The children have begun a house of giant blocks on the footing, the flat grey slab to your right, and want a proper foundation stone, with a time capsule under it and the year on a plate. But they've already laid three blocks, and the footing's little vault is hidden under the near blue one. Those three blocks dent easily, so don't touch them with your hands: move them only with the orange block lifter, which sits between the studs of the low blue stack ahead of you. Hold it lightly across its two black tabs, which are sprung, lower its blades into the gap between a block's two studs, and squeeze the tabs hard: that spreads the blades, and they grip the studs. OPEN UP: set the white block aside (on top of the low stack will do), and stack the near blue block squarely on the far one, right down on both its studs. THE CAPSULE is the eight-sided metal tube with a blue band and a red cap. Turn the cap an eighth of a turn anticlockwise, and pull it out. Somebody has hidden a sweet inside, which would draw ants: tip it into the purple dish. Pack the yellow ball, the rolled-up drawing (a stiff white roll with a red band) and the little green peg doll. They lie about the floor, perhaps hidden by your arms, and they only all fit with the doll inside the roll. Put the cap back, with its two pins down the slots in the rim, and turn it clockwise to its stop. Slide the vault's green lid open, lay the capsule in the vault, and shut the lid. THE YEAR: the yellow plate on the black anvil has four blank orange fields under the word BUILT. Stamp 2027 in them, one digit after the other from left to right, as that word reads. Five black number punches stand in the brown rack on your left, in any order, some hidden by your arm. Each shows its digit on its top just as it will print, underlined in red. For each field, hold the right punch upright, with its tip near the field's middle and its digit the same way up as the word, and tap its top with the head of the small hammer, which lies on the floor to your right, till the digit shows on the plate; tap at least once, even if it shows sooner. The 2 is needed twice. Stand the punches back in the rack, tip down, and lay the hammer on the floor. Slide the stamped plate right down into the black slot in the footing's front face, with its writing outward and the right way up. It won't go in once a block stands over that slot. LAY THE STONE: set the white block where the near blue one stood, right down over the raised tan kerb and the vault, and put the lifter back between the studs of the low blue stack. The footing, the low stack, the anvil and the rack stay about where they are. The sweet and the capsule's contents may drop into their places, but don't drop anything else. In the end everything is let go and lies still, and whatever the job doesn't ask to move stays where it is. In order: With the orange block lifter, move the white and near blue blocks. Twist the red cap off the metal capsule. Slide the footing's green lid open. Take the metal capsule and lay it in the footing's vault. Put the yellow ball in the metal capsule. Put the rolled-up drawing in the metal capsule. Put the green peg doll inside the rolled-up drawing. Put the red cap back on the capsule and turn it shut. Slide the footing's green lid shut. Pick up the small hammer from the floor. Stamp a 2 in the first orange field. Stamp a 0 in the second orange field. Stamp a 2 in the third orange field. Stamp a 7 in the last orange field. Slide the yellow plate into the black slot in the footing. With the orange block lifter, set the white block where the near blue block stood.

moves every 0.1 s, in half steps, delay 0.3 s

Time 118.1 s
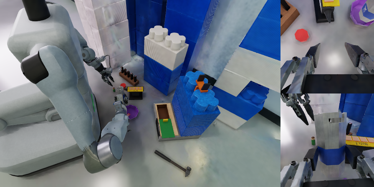C552 R461716417491533594599489513052e464630280 L442717444547587485489489401052e349604507

L477530519505498502500
L481528518505498502500
L479528519506500504500
L484522515
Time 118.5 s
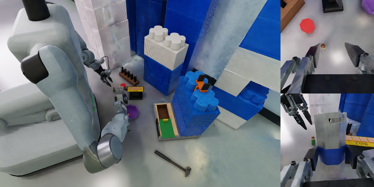C552 R461716417491533594599489513052e464630280 L437725450545589491491495401052e348605506

L487518511503500503500
L488514509
L491512505
L491512505503500501500
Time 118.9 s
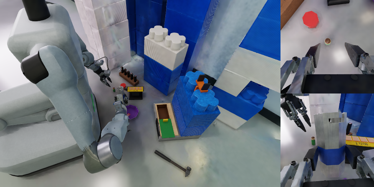C552 R461716417491533594599489513052e464630280 L433730454544590494491498400052e348605505

L490512506
L489512504503500501500
L493510505
L496504500
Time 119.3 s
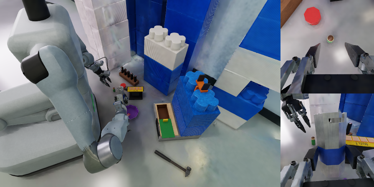C552 R461716417491533594599489513052e464630280 L432732455543590496492499400052e347606505

hold
hold
hold
hold
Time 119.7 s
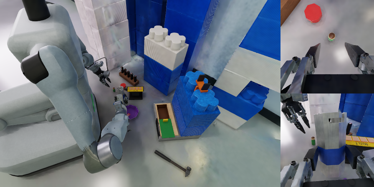C552 R461716417491533594599489513052e464630280 L431734456543590497492500400052e347607504

L510518498
L521536498
L524542501
L519536504
L516530502
L509518501
L507514502
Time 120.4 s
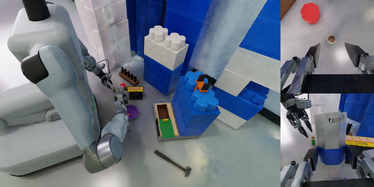C552 R461716417491533594599489513052e464630280 L434740456543590497492500400052e347613501

L507516502
L508516499
L509514501
L508514499
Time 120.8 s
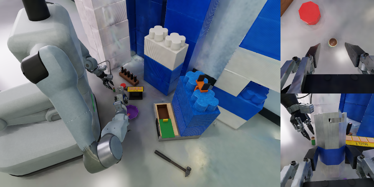C552 R461716417491533594599489513052e464630280 L436743456543590497492500400052e348617500

L507514502
L504512500
L503506501
hold
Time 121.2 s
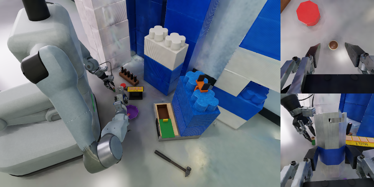C552 R461716417491533594599489513052e464630280 L438746456543590497492500400052e349619498

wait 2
L500500500498500501495
L499500498498498501495
L501500502501498502490
L501500502500500500490
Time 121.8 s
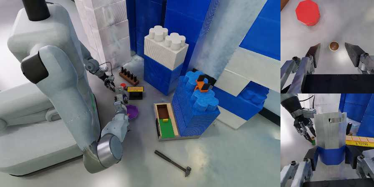C552 R461716417491533594599489513052e464630280 L438747456543590496492500400052e349620498

L504498499500500500490
L501500502500500500490
L503500501500500500490
L502498499500500500490
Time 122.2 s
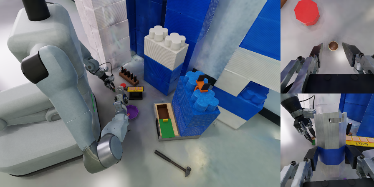C552 R461716417491533594599489513052e464630280 L438747456542591496492500400041e349620498

L501500502500500500490
L500500500500498500490
L500500500500498500490
L500498500500500500490
